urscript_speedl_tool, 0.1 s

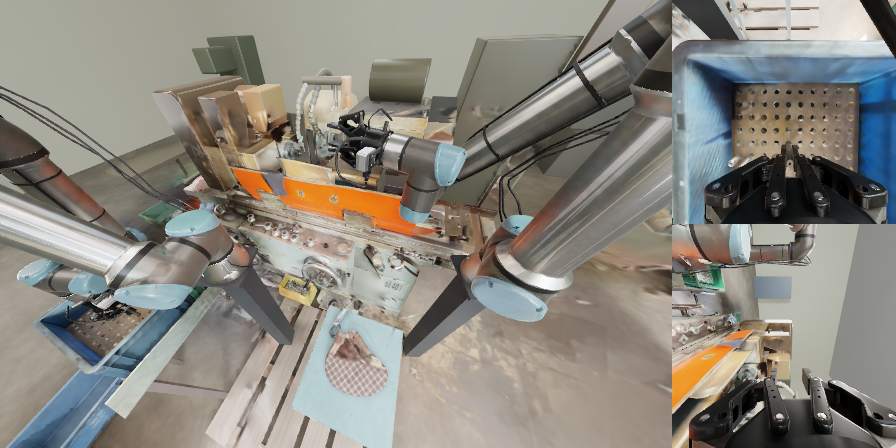R -16 194 539, -77 0 64, 0 -100 0, 44. L -852 743 282, -1 100 1, -37 0 -93, 12. Camera 881, -3 71 70, 100 4 0

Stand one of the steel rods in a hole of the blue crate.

speedl(in_tool([0.000, 0.000, 0.000, 0.00, 0.00, 0.00]), a=5) # right
rq_move(128) # right
speedl(in_tool([0.000, 0.000, 0.011, 0.00, 0.00, 0.00]), a=5) # left
rq_move(254) # left
